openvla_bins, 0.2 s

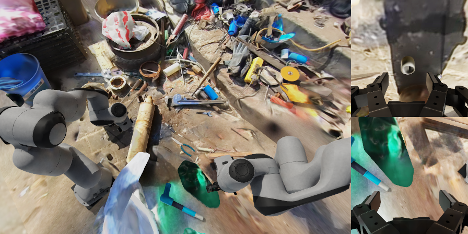R 199 298 907, 2 44 90, 96 -25 10, 85. L -355 22 1299, -27 17 95, -72 61 -31, 56. Camera 1253, -1 -45 -89

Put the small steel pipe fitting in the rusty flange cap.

128 128 128 128 128 128 255 123 130 143 127 130 129 168
